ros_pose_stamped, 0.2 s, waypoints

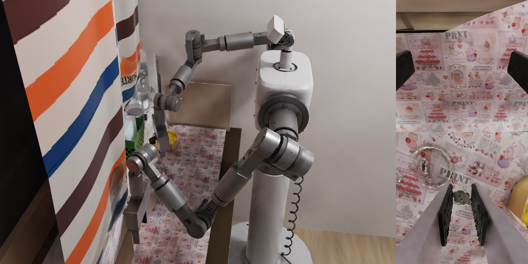R 505 -77 85, 3 -14 -99, 39 -91 14, 17. L 483 413 96, 2 -1 -100, -1 -100 1, 94. Camera 114 1491 1303, 12 -82 -56, -99 -14 0
right_pose: {position: {x: 0.5045, y: -0.0768, z: 0.0853}, orientation: {x: 0.977, y: 0.199, z: -0.002, w: 0.073}}
right_gripper: {position: 0.0172}
left_pose: {position: {x: 0.4831, y: 0.4132, z: 0.0960}, orientation: {x: 1.000, y: -0.006, z: 0.009, w: 0.006}}
left_gripper: {position: 0.0940}

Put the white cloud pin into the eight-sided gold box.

right_pose: {position: {x: 0.5036, y: -0.1974, z: 0.0922}, orientation: {x: 0.987, y: 0.027, z: -0.017, w: 0.161}}
right_gripper: {position: 0.0000}
left_pose: {position: {x: 0.4828, y: 0.4133, z: 0.0961}, orientation: {x: 1.000, y: -0.006, z: 0.009, w: 0.006}}
